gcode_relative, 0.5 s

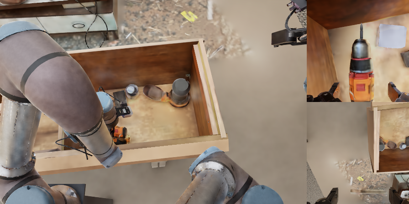R 378 -367 829, 49 -1 -87, -1 100 -1, 88. L 338 166 246, -1 1 -100, 99 -10 -1, 85. Camera 10 -33 1312, 40 2 -92, 0 -100 -2

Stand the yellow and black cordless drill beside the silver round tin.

T2 G91 G1 X-1.9 Y1.8 Z-23.2 A0.0 B0.0 C0.0 S85.4
